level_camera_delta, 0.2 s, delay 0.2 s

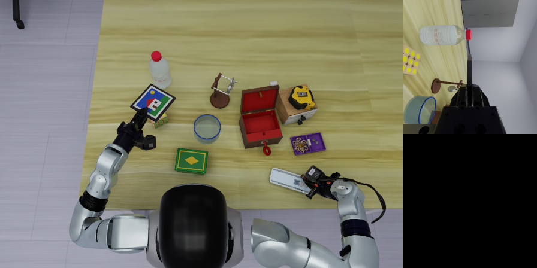R 329 924 204, -31 84 45, -66 15 -73, 12. L -139 783 356, 41 17 89, 8 -98 15, 6. Camera 975, 1 94 35, 100 -2 0

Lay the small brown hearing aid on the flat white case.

R502501499499500500488 L500500500500500500494
